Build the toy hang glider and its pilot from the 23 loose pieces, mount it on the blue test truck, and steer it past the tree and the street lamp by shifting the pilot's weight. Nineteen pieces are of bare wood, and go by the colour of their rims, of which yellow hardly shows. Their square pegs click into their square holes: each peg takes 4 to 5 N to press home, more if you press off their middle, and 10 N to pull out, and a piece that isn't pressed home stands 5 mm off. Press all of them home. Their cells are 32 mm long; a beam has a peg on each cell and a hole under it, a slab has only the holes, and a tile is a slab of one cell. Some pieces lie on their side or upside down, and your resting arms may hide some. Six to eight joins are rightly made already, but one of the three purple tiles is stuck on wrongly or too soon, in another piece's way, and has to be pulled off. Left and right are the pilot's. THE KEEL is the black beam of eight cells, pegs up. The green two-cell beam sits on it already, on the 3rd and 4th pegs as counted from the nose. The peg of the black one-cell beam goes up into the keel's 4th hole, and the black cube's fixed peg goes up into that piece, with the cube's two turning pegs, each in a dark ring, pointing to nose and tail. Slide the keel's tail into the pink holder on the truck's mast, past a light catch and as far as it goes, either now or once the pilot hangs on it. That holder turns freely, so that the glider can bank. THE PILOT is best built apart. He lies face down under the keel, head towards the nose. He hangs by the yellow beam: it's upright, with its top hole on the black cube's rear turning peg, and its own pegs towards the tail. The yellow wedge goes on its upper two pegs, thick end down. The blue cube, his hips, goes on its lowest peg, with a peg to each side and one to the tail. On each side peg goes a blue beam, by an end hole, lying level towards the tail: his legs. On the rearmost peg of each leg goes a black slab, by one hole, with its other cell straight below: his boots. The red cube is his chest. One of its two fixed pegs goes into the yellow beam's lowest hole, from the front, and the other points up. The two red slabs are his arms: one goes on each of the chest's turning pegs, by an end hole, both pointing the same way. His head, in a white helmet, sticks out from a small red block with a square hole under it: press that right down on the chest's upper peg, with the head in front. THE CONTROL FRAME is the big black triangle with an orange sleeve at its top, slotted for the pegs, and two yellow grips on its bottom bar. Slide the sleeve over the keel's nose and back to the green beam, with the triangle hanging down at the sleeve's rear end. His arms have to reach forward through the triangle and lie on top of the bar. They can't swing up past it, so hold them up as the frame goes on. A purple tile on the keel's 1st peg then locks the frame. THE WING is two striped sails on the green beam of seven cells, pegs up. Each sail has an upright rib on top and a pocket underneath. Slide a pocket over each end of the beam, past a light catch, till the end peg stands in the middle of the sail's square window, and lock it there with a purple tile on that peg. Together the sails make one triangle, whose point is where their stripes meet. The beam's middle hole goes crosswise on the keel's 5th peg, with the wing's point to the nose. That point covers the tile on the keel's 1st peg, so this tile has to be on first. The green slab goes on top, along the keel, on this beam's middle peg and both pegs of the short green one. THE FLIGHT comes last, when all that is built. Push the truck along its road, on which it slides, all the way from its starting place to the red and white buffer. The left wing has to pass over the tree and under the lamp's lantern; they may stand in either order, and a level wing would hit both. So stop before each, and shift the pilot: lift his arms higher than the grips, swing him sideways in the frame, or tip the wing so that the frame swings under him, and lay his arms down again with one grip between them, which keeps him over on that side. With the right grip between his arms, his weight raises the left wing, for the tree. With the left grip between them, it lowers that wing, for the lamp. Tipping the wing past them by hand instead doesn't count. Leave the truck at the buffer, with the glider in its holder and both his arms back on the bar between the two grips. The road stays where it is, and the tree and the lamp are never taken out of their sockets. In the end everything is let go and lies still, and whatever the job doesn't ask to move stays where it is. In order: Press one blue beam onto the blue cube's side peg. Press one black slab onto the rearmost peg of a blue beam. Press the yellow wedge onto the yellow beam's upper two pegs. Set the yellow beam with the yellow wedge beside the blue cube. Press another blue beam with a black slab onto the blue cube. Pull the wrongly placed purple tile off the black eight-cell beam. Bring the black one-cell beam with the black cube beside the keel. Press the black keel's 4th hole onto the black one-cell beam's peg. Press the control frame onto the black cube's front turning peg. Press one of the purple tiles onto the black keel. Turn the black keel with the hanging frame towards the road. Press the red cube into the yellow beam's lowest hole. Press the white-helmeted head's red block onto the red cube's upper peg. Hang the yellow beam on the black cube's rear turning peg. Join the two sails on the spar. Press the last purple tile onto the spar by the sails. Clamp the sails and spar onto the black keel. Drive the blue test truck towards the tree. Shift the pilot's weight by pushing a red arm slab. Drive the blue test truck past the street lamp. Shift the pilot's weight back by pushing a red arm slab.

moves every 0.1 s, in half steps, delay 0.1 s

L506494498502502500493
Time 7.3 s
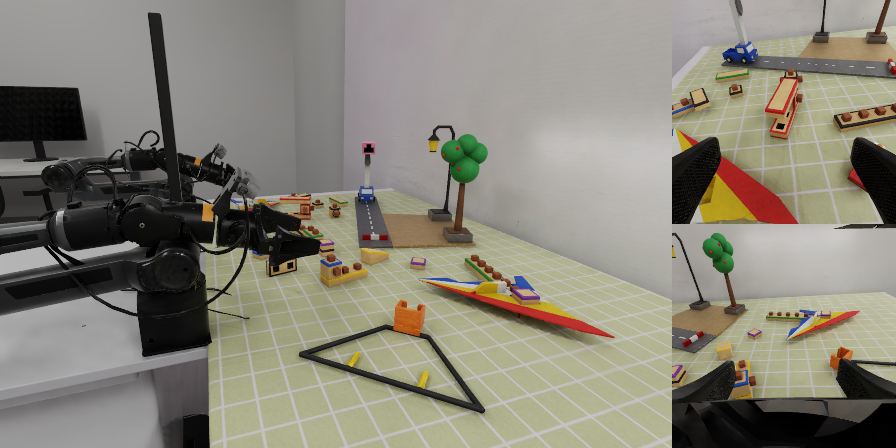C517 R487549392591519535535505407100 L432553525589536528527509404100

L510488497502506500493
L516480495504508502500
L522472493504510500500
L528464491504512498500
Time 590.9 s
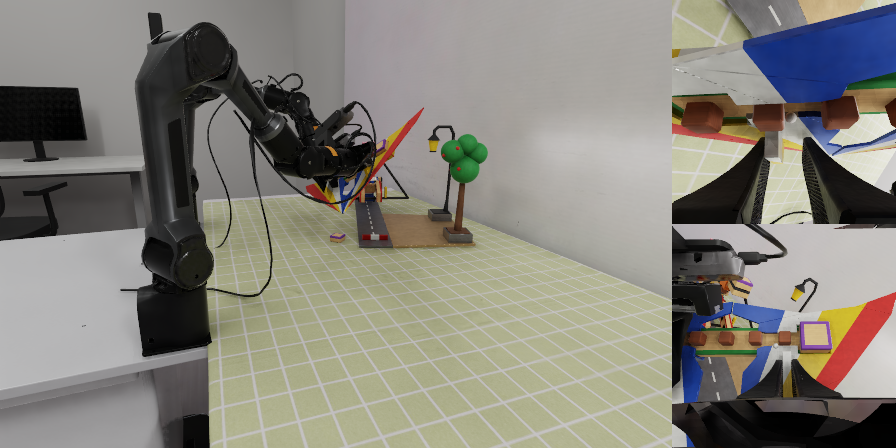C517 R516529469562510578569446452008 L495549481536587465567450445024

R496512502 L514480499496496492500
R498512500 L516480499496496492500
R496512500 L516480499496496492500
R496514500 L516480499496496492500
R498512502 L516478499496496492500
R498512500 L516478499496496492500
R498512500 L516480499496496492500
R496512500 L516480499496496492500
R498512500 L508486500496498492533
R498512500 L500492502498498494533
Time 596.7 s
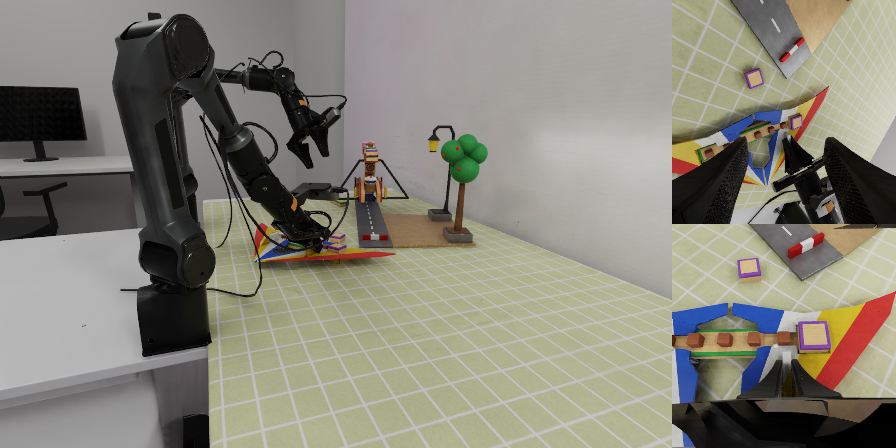C517 R488575445541573554581498442007 L486532488538585464565447445057

R519510483500512502494
R519510483500512502494
R519510483500512502494
R519510483500512502494
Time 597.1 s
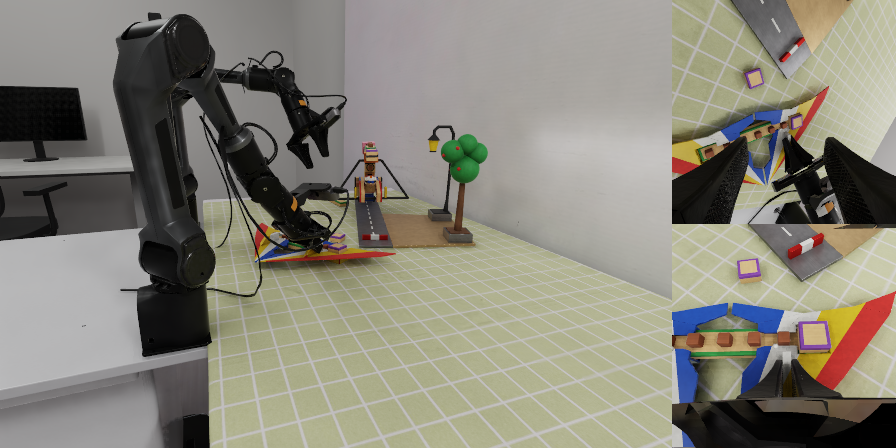C517 R488575445541573554581498442007 L486532488538585464565447445057

R519510483500512502494
R519510483498512502518
R519510483498512502518
R519508485500512502513
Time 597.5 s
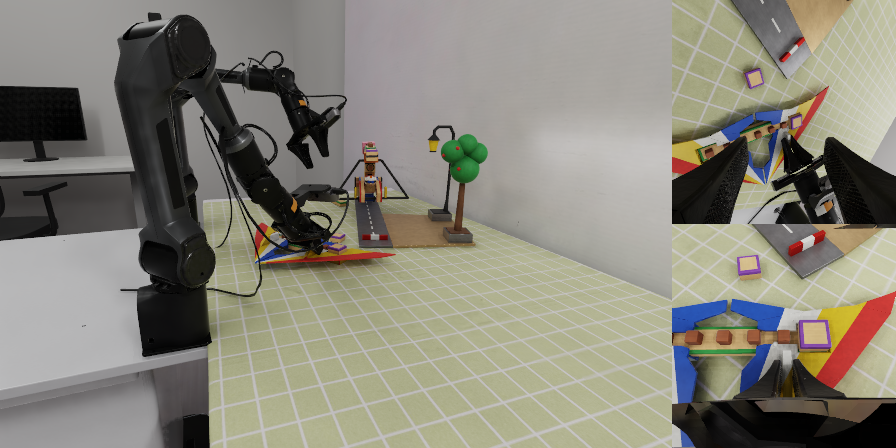C517 R487576445541574553582496443017 L486532488538585464565447445057

R522494491506514502500
R522494491506514502500
R520494491506514502500
R522494491506516502500
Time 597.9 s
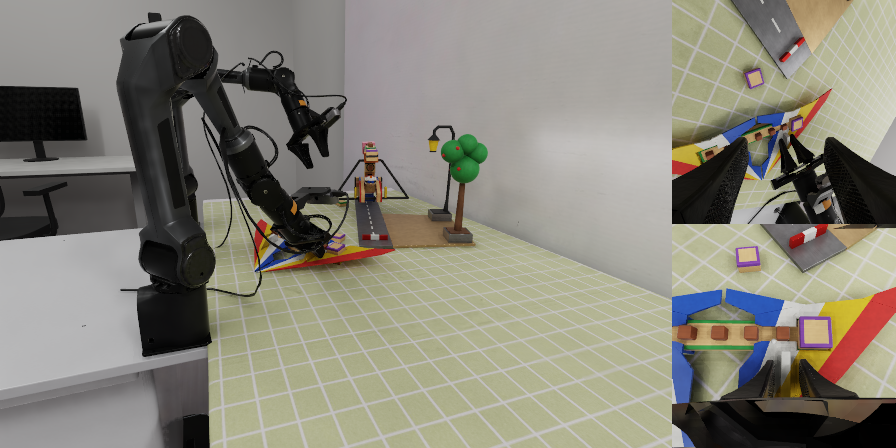C517 R487577444540575553582496443024 L486532488538585464565447445057

R522494491506516502500
R520494491506514502500
R520494491506514502500
R522494491506516502500
R522494491506516502500
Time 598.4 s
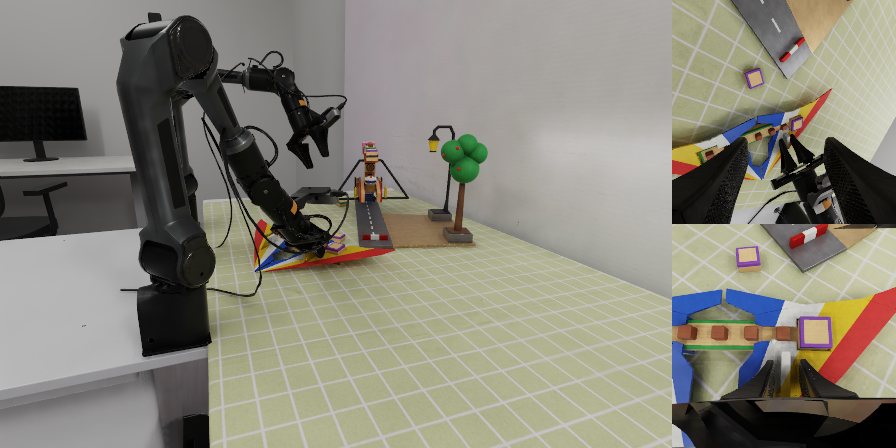C517 R487577444540575553582496443024 L486533488538585464565447445057

R520494491506516502500
R520494491506514502500
R520494491506514502500
R522494491506516502500
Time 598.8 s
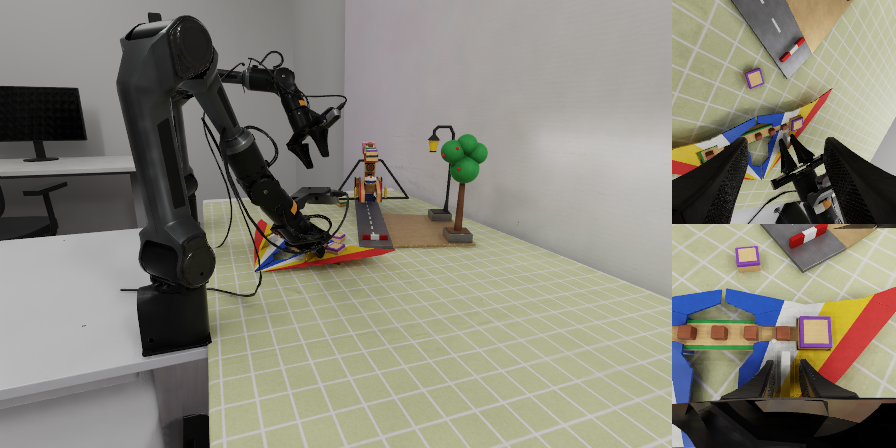C517 R487577444540575553582496443024 L486533488538585464565447445057

R520494491506516502500
R520494491506516502500
R520494493506514502500
R522494493506514502500
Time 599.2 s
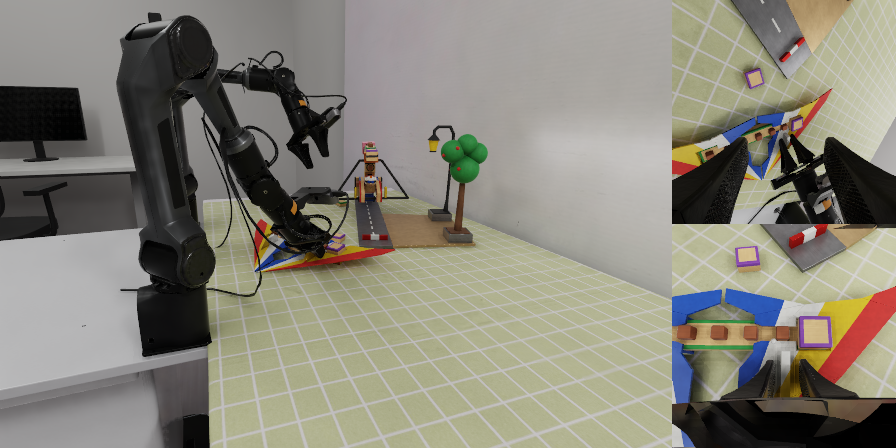C517 R487577444540575552582496443024 L486533488538585464565447445057

R520494491506516502500
R520494491506514502500
R520494491506514502500
R522494491506516502500
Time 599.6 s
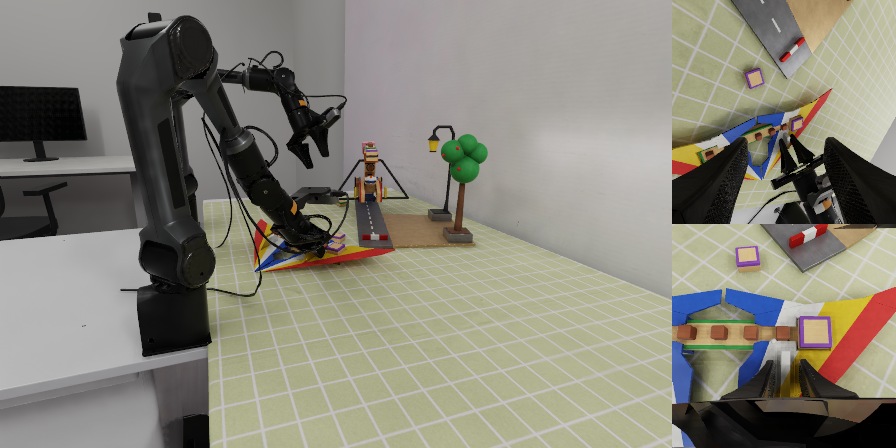C517 R487577444540575553582495443024 L486533488538585464565447445057

R520494491506516502500
R520494491506516502500
R520494491506514502500
R522494493506514502500
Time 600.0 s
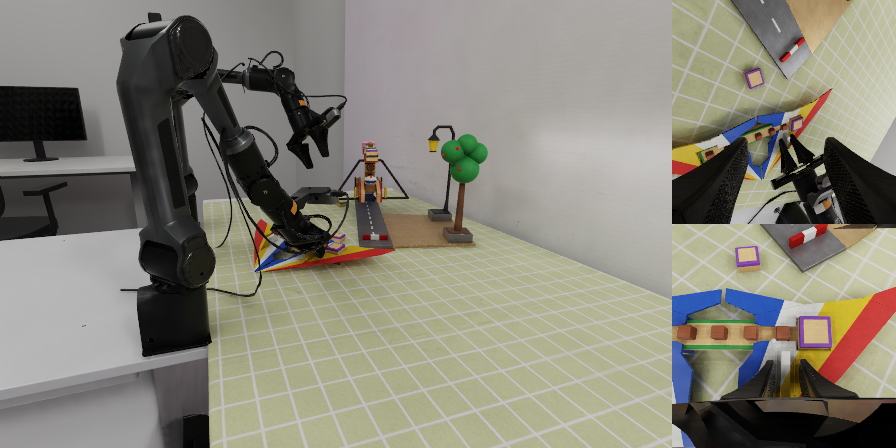C517 R487577444540575552582495443024 L486533488538585464565447445057

R520494491506516502500
R520494491506516502500
R520494491506514502500
R522494491506514502500
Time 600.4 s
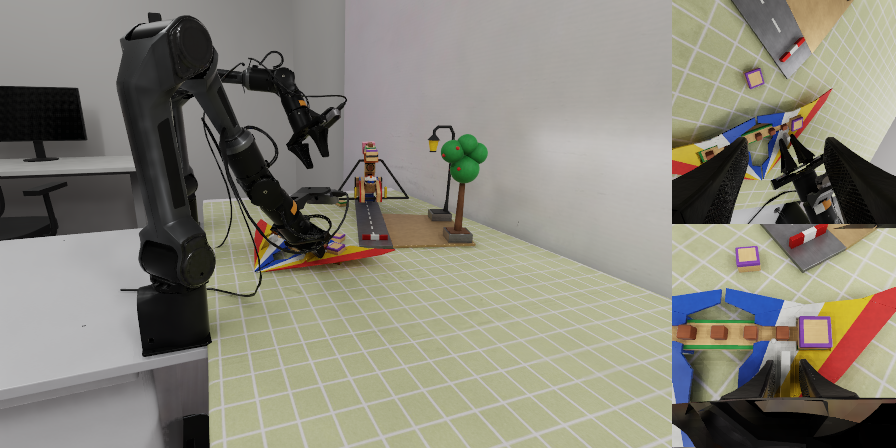C517 R487577444540575552582495443024 L486533488538585464565447445057

R520494491506516502500
R520494491506516502500
R520494493506514502500
R520494491506514502500
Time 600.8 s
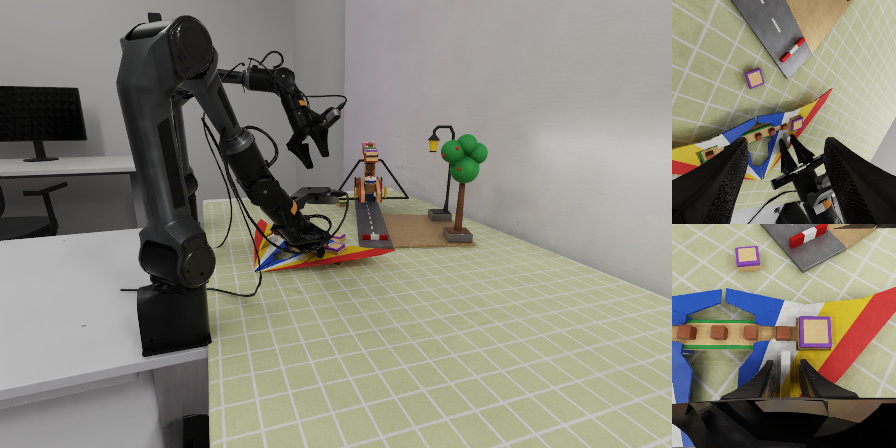C517 R487577444540575552582495443024 L486533488538585464565447445057

R520494491506516502500
R520494491506516502500
R520494491506516502500
R520494493506514502500
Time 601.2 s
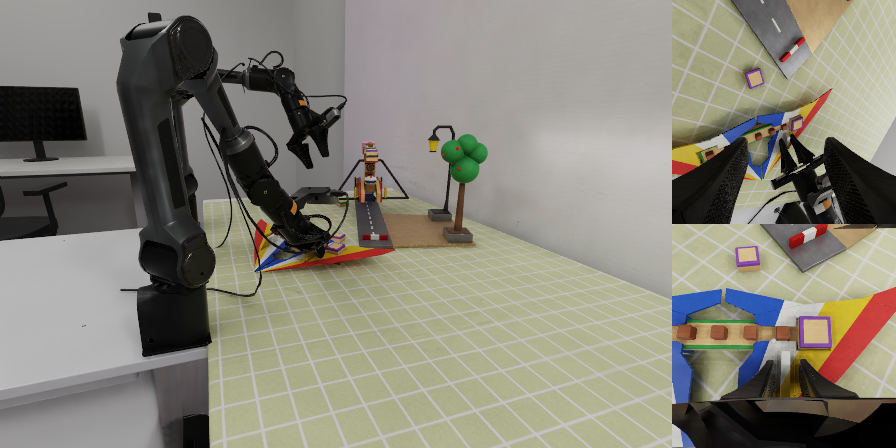C517 R487577444540575552582495443024 L486533488538585464565447445057

R520494493506514502500
R520494491508516504500
R520494491506516502500
R520494491506516502500
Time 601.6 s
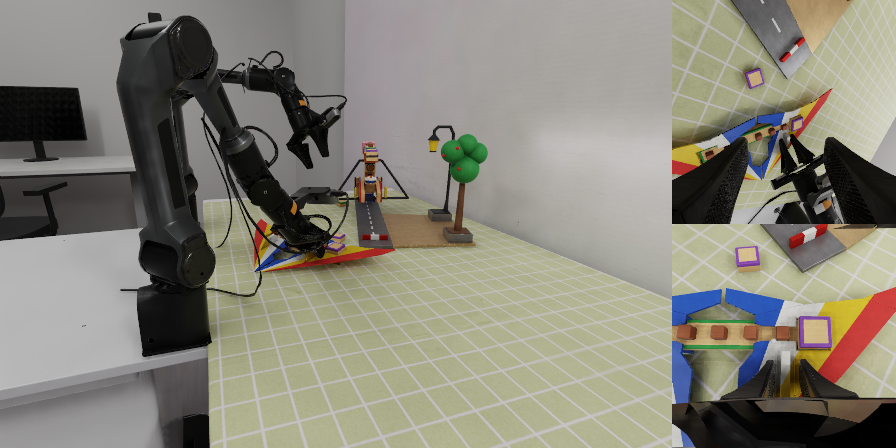C517 R487577444540575552582495443024 L486533488538585464565447445057

R520494491506514502500
R520494493506514502500
R522494493506514502500
R515488487506514502500 L506510496506512496500
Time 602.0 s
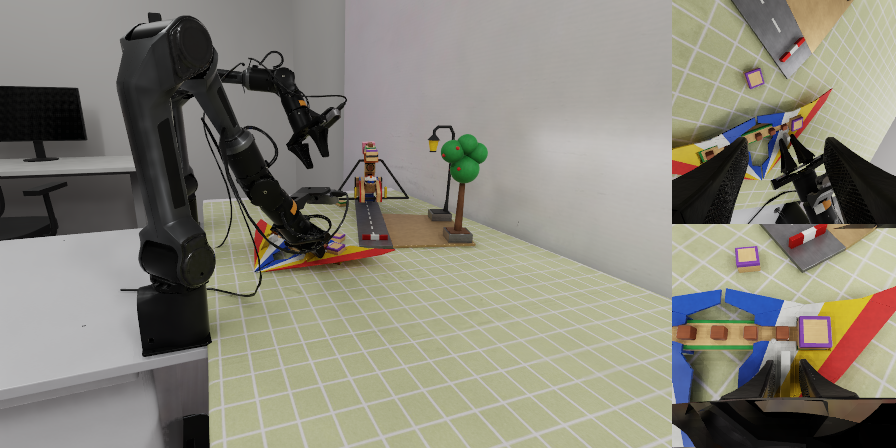C517 R487577444541575552582495443024 L486533488538585464565447445057

R511480483506514504500 L512518493514522491500
R507476478506514504500 L516530491523536489500
R507470480508514502500 L518536491529542487500
R511464485510516501500 L522544491535552486500
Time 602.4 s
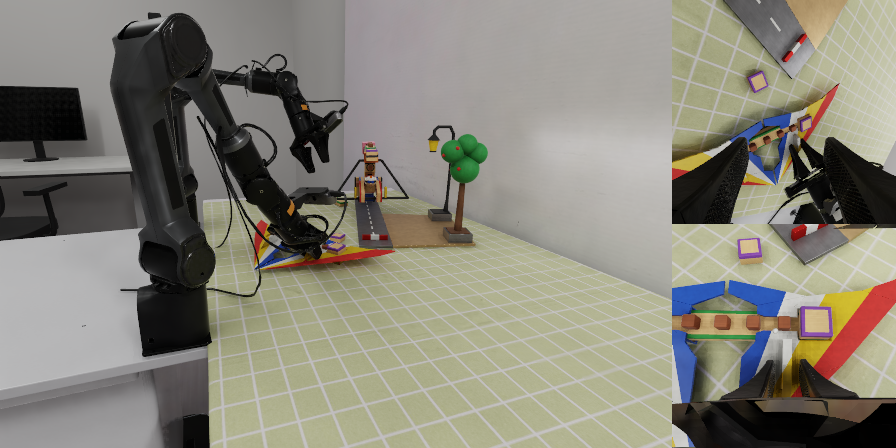C517 R485577442539577551583496444024 L487537487535587466557451434057

R515464485510516499500 L526546491539558482500
R515466487510516499500 L530550492539564482500
R515468487510516501500 L532550492541568480500
R515468489510516501500 L532548492539570482500
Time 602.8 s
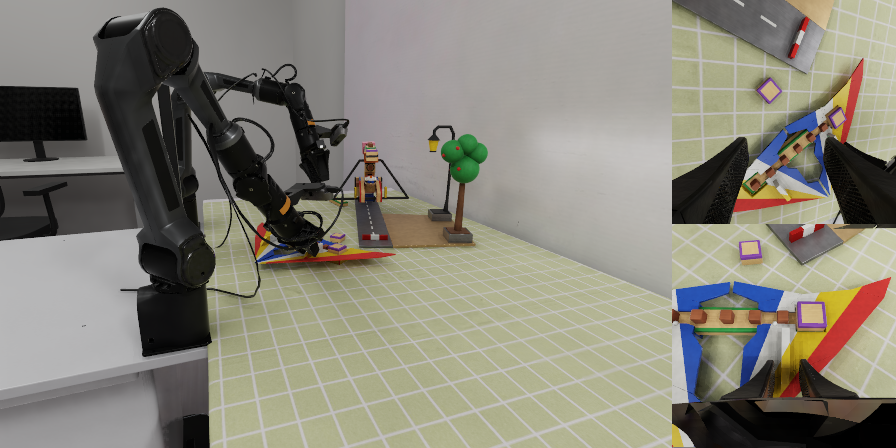C517 R484574440539576552582496443024 L489547486528592473530465411057

R517468489510516501500 L535546490539572482500
R517470489510516501500 L535542490535568482500
R515472489508516500500 L535540490533566484500
R516476491508516500500 L535536490529560485500
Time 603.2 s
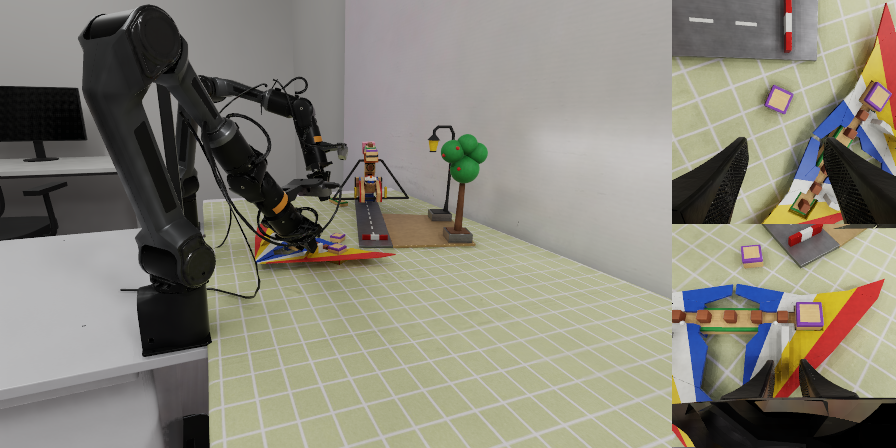C517 R483572439539576552582496443024 L491557485524595482492483402057

R518480493508514500500 L535534490527556485500
R522482493508516500500 L533536488521544487500
R522482495508516500500 L531536488515534489500
R522482495508516500500 L527520489507520490500
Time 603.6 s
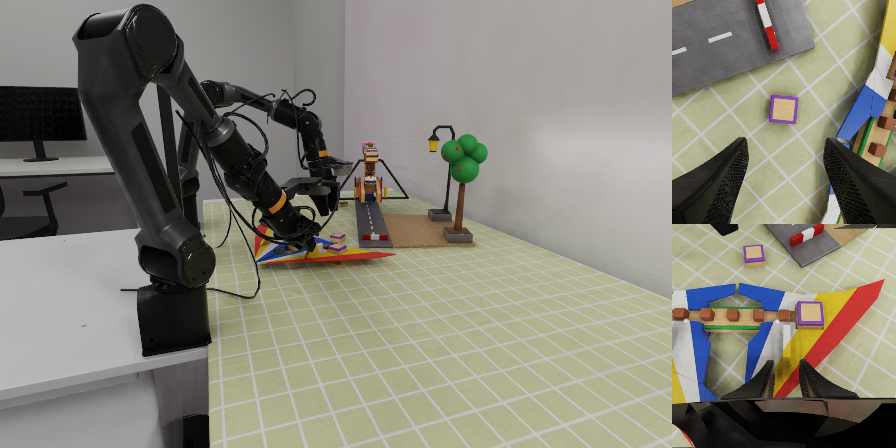C517 R482571438539576552583496444024 L494566485521597488463497407057

R522482495508516500500 L522504491503510490500
R522480495510516501500 L518490493501506490500
R522482495510516501500 L516486493501504490500
R522482495510518501500 L514488493500502492500
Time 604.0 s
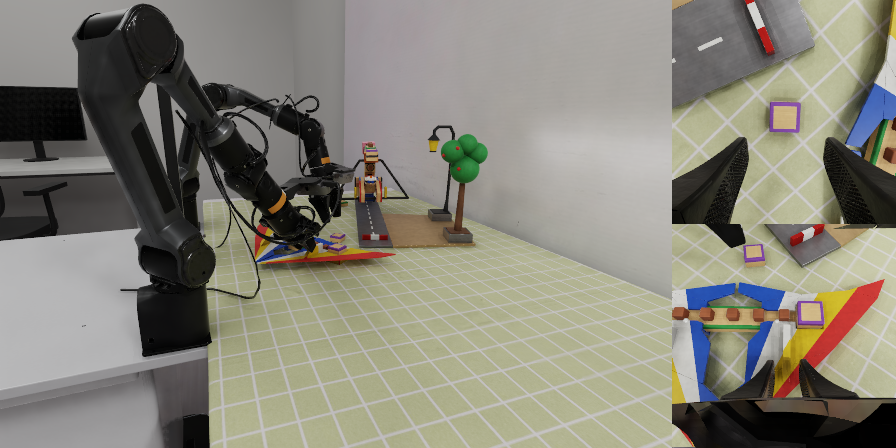C517 R482571438539576552583496444024 L495569484522597489458499409057

R522482495508516500500 L514488493498502492500
R524482495508516500500 L514488495498502492500
R524482495508516500500 L514488495498502492500
R522482497510516501500 L512488493498502492500
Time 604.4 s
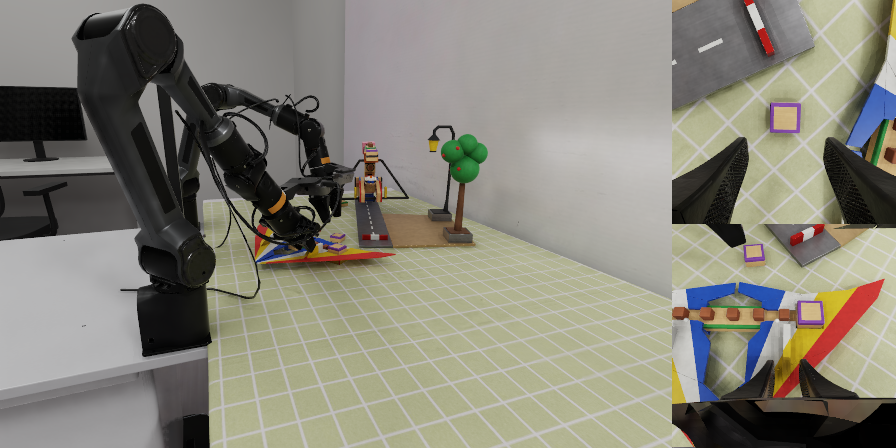C517 R482571438539576552583496444024 L495569484522597490458500409057

R522480497510516501500 L512488493498502494500
R522482497510516501500 L512488495498502494500
R522482495508516500500 L512488495498502494500
R522482495508516500500 L512488495498502494500
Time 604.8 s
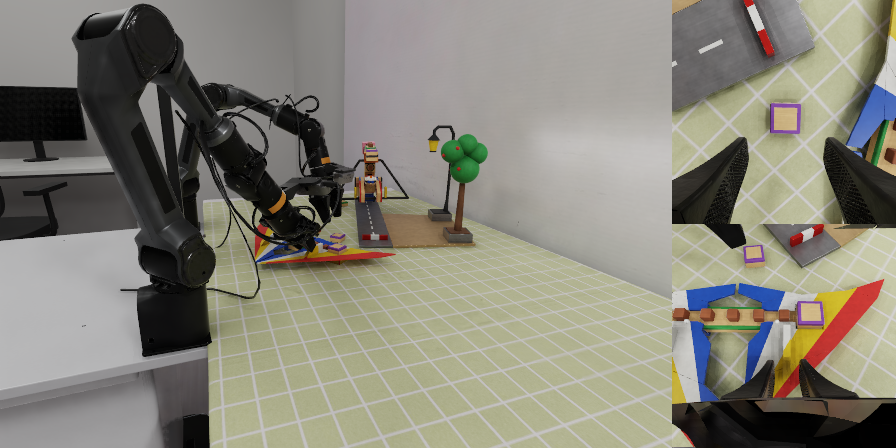C517 R482571438539576552582496444024 L496569484522597490457500410057

R522482495508516500500 L512488493498502494500
R522482495508516500500 L512488493498500494500
R524482495508516500500 L512488493498500494500
R524482495508516500500 L512488493498500494500
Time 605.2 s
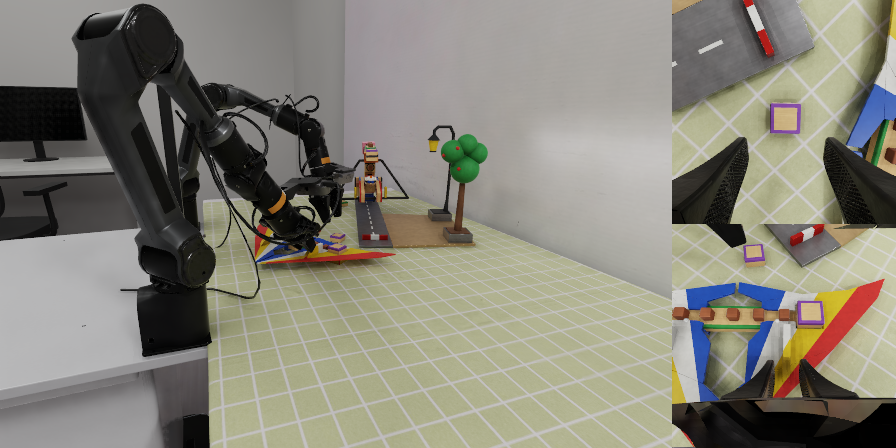C517 R482571438539576552583496444024 L496569484522597490457500410057

R524480497510516501500 L512488493498502494500
R522480497510516501500 L512488495498502494500
R522480497510518501500 L512488495498502494500
R522482497508516500500 L512488495498500494500
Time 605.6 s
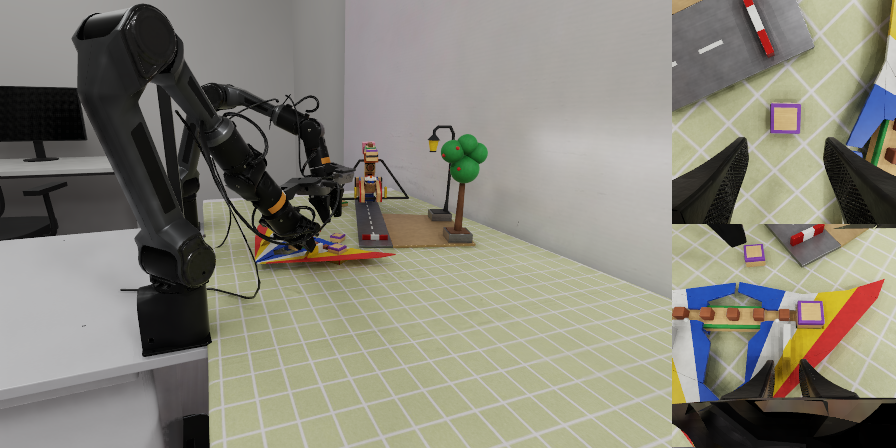C517 R482571438539576552583496444024 L496569484522597490457500410057

R522482495508516500500 L512488493498500494500
R524482495508516500500 L512488493498500494500
R524480497510516501500 L512488495498502494500
R524480497510516501500 L512488495498502494500
